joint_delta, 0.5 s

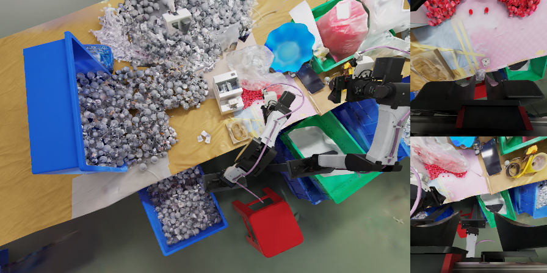R joints -11 86 112 -88 -5 -9, 274 -271 324, 47 0 -88, 0 -100 0, 87. L joints -44 107 80 -49 -4 -46, 259 -43 83, 22 -11 -97, 2 -99 12, 23. Camera 67 323 1117, 16 -2 -99, -16 -99 0

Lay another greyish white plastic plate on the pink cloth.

L434627634459418326490
